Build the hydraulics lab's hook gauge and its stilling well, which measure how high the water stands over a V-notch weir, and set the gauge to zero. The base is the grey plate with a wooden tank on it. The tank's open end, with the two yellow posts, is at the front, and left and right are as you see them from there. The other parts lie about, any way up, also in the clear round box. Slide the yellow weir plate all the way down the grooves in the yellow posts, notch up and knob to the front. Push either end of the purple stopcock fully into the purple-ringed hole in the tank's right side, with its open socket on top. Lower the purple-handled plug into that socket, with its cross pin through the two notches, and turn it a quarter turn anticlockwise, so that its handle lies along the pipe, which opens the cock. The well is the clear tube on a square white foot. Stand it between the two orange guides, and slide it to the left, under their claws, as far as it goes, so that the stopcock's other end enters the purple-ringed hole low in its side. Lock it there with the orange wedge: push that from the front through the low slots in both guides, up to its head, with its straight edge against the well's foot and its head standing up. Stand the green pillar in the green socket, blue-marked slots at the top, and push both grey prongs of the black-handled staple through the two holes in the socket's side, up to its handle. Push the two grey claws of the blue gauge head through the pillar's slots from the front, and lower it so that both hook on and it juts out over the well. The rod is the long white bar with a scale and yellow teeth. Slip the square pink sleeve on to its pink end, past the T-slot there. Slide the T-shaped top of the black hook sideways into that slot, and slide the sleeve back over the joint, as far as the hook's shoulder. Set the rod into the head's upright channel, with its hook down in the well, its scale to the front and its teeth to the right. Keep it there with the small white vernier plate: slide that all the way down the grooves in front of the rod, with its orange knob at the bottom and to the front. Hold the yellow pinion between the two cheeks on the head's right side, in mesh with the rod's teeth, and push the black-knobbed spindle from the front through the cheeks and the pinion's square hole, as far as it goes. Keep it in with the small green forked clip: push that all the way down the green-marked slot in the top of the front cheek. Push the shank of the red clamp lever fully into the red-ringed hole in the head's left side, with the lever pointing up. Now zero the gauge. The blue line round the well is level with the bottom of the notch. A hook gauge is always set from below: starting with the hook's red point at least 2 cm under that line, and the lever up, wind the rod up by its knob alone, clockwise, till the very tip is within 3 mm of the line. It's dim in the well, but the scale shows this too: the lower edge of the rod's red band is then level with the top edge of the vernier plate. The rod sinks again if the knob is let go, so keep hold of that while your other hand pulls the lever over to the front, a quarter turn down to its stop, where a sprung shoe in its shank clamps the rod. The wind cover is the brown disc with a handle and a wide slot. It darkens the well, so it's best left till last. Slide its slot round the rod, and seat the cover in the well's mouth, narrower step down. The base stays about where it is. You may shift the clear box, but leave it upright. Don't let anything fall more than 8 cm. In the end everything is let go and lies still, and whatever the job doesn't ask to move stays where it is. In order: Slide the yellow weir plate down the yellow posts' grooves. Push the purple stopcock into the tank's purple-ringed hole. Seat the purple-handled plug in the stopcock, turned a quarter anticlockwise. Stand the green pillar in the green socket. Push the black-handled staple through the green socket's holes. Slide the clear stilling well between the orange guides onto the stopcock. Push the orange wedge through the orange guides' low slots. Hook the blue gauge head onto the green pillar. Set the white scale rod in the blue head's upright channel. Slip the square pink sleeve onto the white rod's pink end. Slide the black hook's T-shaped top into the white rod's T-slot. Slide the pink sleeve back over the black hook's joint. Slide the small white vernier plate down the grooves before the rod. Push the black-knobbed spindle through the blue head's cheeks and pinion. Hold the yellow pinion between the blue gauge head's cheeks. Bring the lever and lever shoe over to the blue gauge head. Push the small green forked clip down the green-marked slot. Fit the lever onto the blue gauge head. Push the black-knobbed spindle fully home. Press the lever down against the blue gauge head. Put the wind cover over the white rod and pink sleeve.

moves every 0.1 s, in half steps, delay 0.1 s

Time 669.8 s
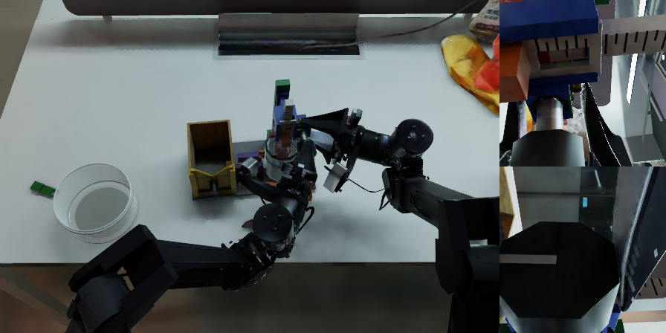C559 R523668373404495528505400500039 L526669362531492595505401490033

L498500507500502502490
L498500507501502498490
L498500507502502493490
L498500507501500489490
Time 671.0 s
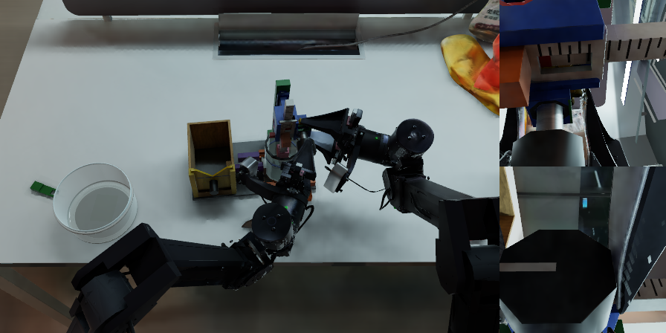C559 R523668373404495527505400500039 L526669362531490595502401489033

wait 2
R499500502
R499500504
R499500504500498500514
R501500504500498502511
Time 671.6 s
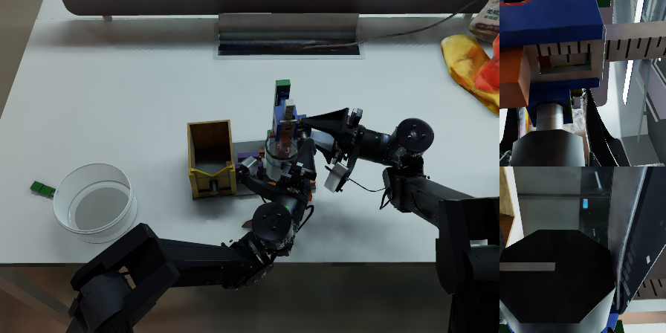C559 R523668373404495527505400500039 L526669362531490595503401489033

R501500504500500502509
R510500532499518504500
R515500542497524505500
R515502542495524505500
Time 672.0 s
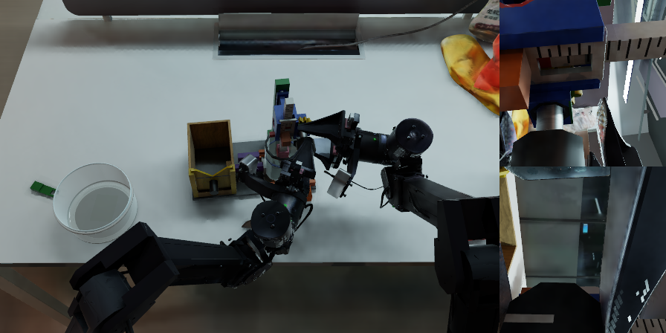C559 R521668368401496516504400498049 L526669363532491594503401489033

R514500538497520505500 L500500498
R511500528499516502500
R509496527499516502500 L500500498500496500514
R508496525499516502500 L500500498500496500514
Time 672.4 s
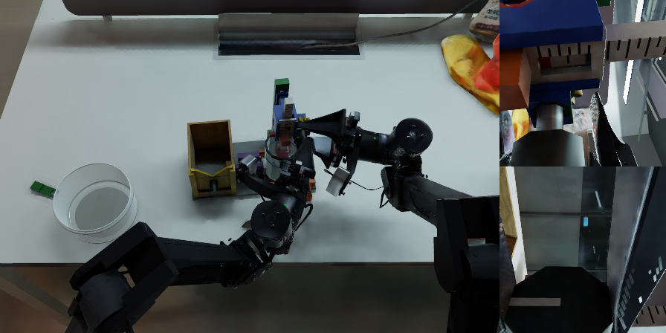C559 R522669370402496519504400500049 L525669363531491595503401489033

R508494525501516504500 L500500498500498500512
R503496505
R496498491 L504500499
R494502491500494498500 L504500499
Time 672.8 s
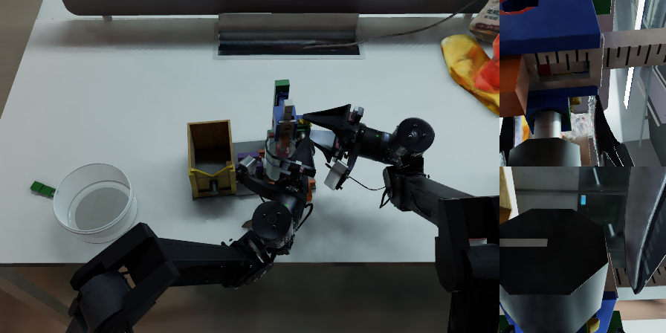C559 R524668374404494528506400499049 L525669363529491595503401489045

R494502491 L504500499
R497500495
L504500499
hold
